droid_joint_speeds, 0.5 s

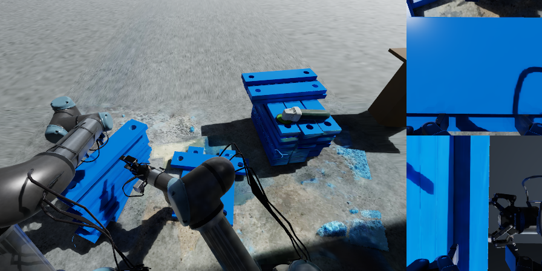R joints 128 -32 91 -239 -67 90, 497 376 355, 50 87 0, -1 0 100, 65. L joints 100 -71 93 -112 -90 -52, 569 538 354, 0 0 -100, -88 48 0, 87. Camera -62 -12 1117, 68 0 -73, -3 -100 -2

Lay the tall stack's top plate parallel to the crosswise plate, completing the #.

[0.05, 0.13, -0.34, 0.21, -0.05, -0.01, 0.25, 0.00, 0.00, 0.00, 0.00, 0.00, 0.00, 0.00]
